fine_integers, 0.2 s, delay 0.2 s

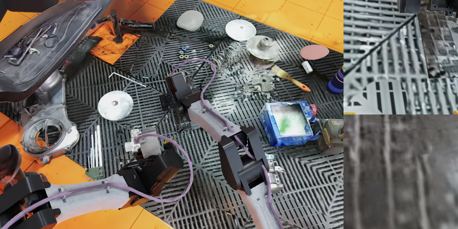R 572 -21 19, 66 8 -75, 25 -96 12, 93. L 332 35 107, 87 -3 -50, 14 -94 30, 51. Camera -2 -22 854, 51 3 -86, 6 -100 0
57241,-2072,1870,28867,4367,11059,9334,33185,3497,10660,25272,4144,14603,5138

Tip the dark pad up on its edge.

56927,-2920,939,29002,4508,11043,9418,34804,-259,11450,22129,4198,14438,3756
